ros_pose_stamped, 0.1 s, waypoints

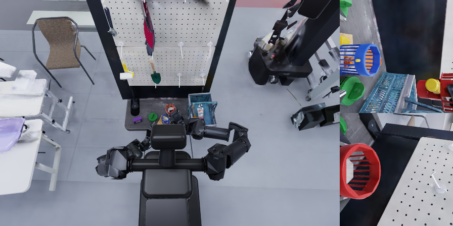R 461 -19 274, 84 43 -33, 52 -81 27, 62. L 417 73 105, 85 -47 -23, -49 -87 0, 90. Camera -184 -17 1480, 46 1 -89, 0 -100 0
right_pose: {position: {x: 0.4613, y: -0.0192, z: 0.2739}, orientation: {x: -0.759, y: -0.304, z: -0.574, w: 0.054}}
right_gripper: {position: 0.0621}
left_pose: {position: {x: 0.4170, y: 0.0729, z: 0.1047}, orientation: {x: 0.758, y: -0.196, z: 0.602, w: 0.158}}
left_gripper: {position: 0.0901}

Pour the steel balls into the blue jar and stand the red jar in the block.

right_pose: {position: {x: 0.4614, y: -0.0250, z: 0.2801}, orientation: {x: -0.758, y: -0.304, z: -0.575, w: 0.054}}
right_gripper: {position: 0.0211}
left_pose: {position: {x: 0.4132, y: 0.0695, z: 0.1029}, orientation: {x: 0.748, y: -0.197, z: 0.613, w: 0.164}}
left_gripper: {position: 0.0898}
